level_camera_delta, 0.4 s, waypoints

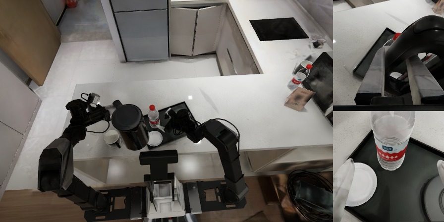R -36 877 502, -72 44 53, 60 0 80, 100. L -261 702 478, 74 26 62, 67 -35 -65, 29. Camera 1022, -2 84 54, 100 2 0

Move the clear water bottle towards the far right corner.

R490514501500503500501 L470502507500491501471
